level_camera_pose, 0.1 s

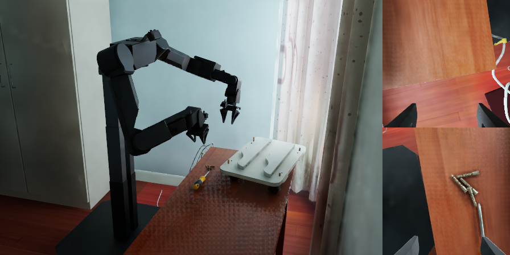R 40 703 1736, 17 94 30, 87 0 -50, 49. L 205 699 2013, -17 94 -31, -86 1 50, 49. Base. Camera 863, 0 34 94, 100 0 0
R510676684517594530587500450049 L551675753483594469414501550049 B500500500

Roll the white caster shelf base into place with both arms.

B510499500
